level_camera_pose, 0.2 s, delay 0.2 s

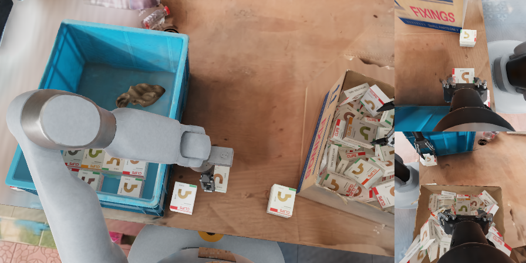R 509 953 361, -32 94 11, 33 0 94, 102. L 58 1082 247, 25 97 -3, -17 1 -99, 80. Camera 1177, 0 94 34, 100 0 0
R627738340468594511533500594102 L515770312525597497483501401080

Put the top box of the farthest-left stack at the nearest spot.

L517780310526597495483500401039
